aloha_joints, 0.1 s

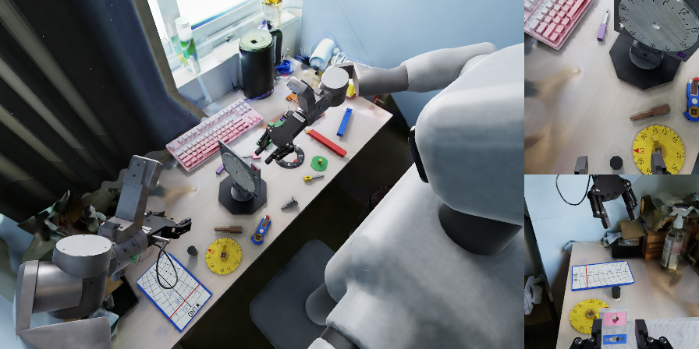R joints 76 64 -94 -107 67 -3 41, 367 -22 248, 2 96 -28, 100 -3 -3, 29. L joints -75 89 71 -119 -56 46 -46, 386 241 242, 31 -53 -79, -86 -51 0, 57. Camera 91 256 798, 37 -36 -85, -69 -72 0
[-1.312, 1.546, 1.237, -2.080, -0.978, 0.804, -0.803, 0.81, 1.325, 1.111, -1.648, -1.867, 1.166, -0.049, 0.716, 0.42]

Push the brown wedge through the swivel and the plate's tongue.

[-1.312, 1.546, 1.237, -2.080, -0.978, 0.804, -0.803, 0.82, 1.363, 1.136, -1.625, -1.919, 1.195, 0.013, 0.683, 0.40]
